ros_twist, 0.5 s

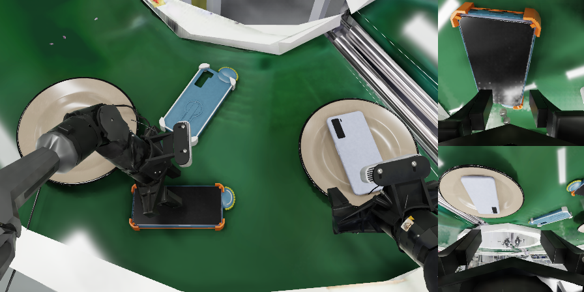R 280 -197 192, 62 26 -74, -40 92 -1, 83. L 287 106 57, -4 -49 -87, 97 18 -15, 44. Camera 11 8 871, 41 3 -91, 14 -99 3

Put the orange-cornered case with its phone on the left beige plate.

right_twist: {linear: {x: 0.000, y: 0.000, z: 0.000}, angular: {x: 0.00, y: 0.00, z: 0.00}}
right_gripper: {position: 0.084}
left_twist: {linear: {x: 0.001, y: -0.001, z: -0.011}, angular: {x: -0.01, y: 0.00, z: -0.01}}
left_gripper: {position: 0.084}
